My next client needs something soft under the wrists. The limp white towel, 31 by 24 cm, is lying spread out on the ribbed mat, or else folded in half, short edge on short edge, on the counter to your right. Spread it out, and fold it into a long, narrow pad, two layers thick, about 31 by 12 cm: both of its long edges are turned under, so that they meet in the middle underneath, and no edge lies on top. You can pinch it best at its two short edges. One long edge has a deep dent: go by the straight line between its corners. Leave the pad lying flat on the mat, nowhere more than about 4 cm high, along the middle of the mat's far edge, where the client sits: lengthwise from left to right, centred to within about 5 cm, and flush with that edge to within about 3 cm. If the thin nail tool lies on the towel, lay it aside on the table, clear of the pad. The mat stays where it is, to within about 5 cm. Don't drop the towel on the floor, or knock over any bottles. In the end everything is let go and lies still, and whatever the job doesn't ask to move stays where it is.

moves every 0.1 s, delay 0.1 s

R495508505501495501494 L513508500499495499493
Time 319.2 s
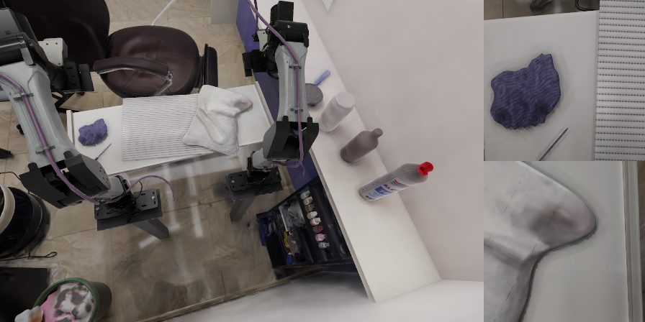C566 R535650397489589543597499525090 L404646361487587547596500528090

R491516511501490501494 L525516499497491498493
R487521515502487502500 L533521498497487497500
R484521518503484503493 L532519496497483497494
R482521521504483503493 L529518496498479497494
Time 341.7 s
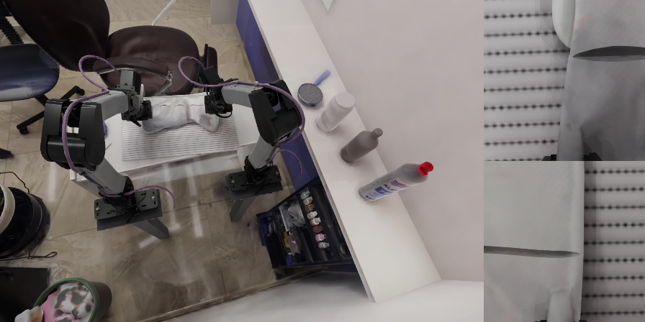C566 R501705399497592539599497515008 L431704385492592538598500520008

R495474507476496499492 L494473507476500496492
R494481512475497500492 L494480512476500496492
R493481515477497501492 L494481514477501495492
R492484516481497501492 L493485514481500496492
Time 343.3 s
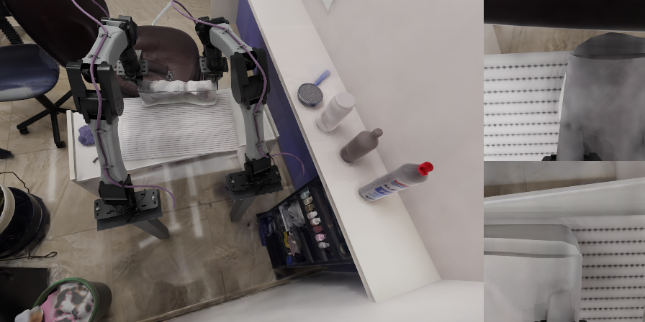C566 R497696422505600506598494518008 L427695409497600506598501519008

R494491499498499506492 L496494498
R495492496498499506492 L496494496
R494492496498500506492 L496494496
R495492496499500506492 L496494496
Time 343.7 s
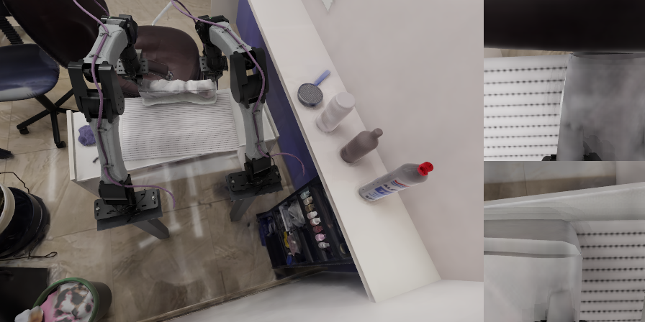C566 R497696422505600505598494519008 L427695409497600505598502519008

R495492497499500506492 L496494496
R495492498499500505492 L497495497
R496492498500500504492 L498497497
R497492499 L499499498
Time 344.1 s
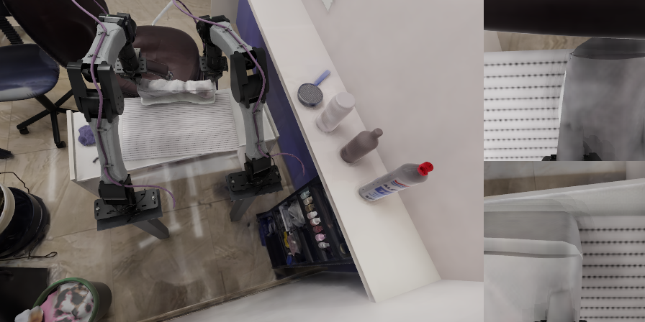C566 R496696421501600503598498519008 L426694408498600504598501520008

R498493500
R499493501
R500493501 L502500501
R500493501 L502501501
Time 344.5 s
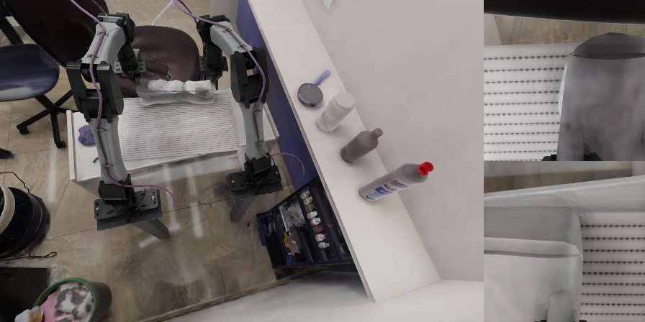C566 R496696421500600502598499519008 L426694408498600503598502520008

R500495501 L501500501
R500498501 L501501501
L502500501
L501500501
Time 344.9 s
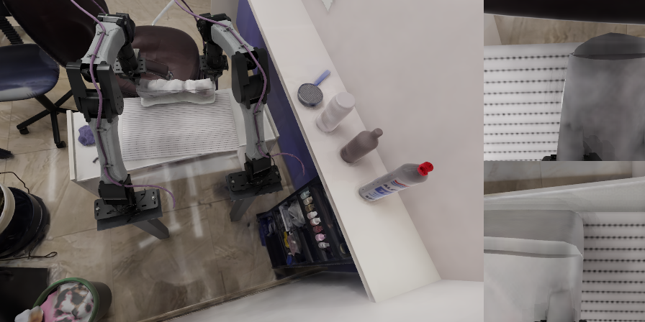C566 R496694421499600504598500519008 L426694408498600503598501520008

hold
R500505498507500501492 L502505498507500501492
R500510496514500502492 L502509495514500502492
R501513493520500503492 L503509493521500503492
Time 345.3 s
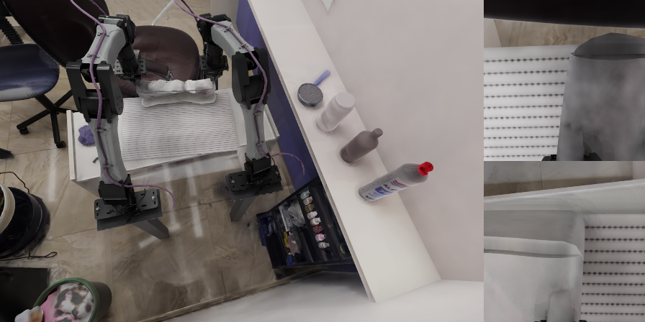C566 R497696419498600506598501519008 L427699405499600503598500520008

R500512498525501503492 L499496502529500506492
R500512501525502503492 L499492504530500506492
R500514499524502502492 L498496501527499507492
R500514496522503502492 L499498497524498507492
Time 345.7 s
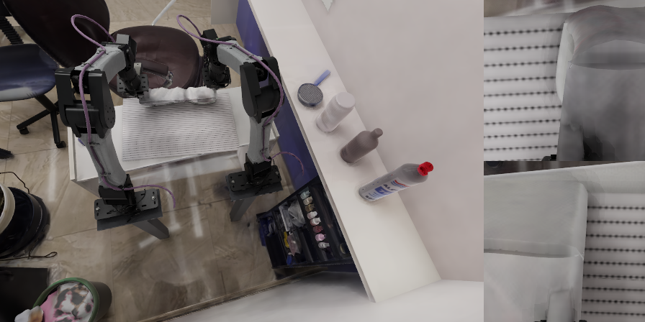C566 R498699412494597524598501521008 L428702398498598522598498519008

R501514493520503502492 L499498494522498507492
R501515493519504502492 L499500494521498506492
R501516493518504503492 L498501495520498506492
R500512500514504502492 L497496502517498505492
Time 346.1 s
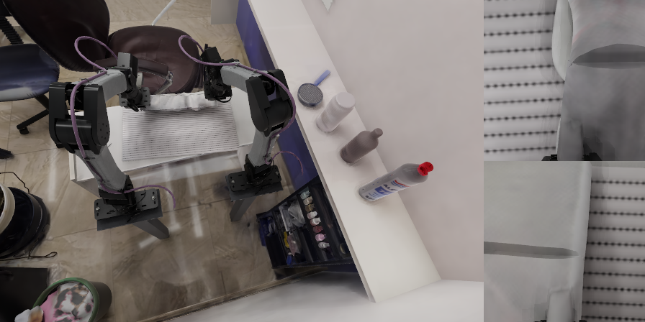C566 R500705404491592538598500522008 L430708390495593536598498518008

R500512503512504502492 L496496505515498505492
R499512506511504501492 L496495507514497505492
R500514502509504501492 L497497503512498505492
R500514501506504500492 L497498503509498504492
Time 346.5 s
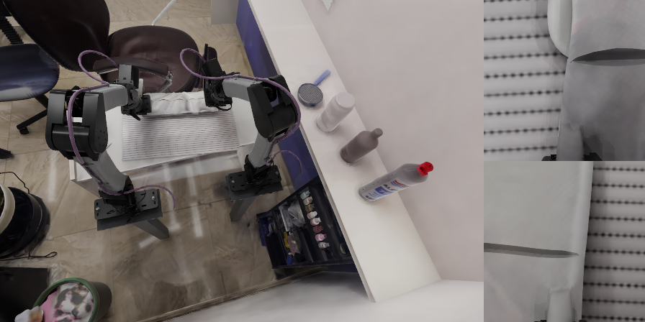C566 R500708404491590543598500522008 L430711389494591542598498518008

R500512503505504501492 L496496505507498504492
R500512502503503500492 L496497504505498503492
R500511502502503500492 L497497503504498503492
R501513501501503499492 L497500501502498503492
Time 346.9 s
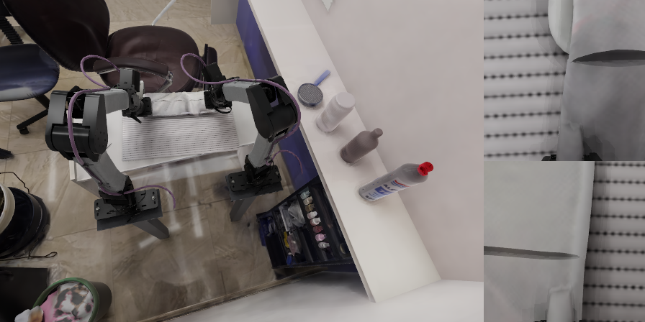C566 R500709404490589545598500521008 L430712390493589545598498518008

R501516500500503499492 L497503501501498503492
R501519499499503499492 L498506500500498502492
R501520499498503499492 L498506499
R501518498499503499492 L498503499
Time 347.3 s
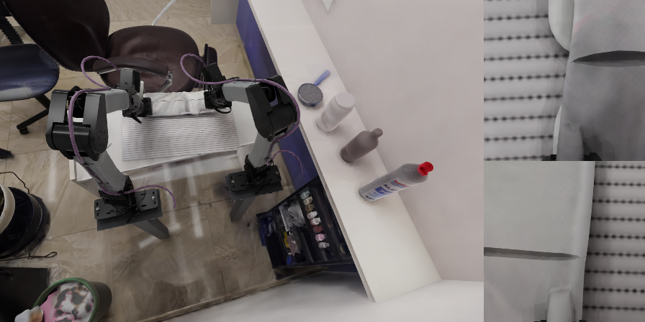C566 R500710404490589545598500521008 L430713390493590544598498519008

R501515498499503499492 L498501499
R502514498 L498501499
R502514498 L498501499
R501514498 L498501499
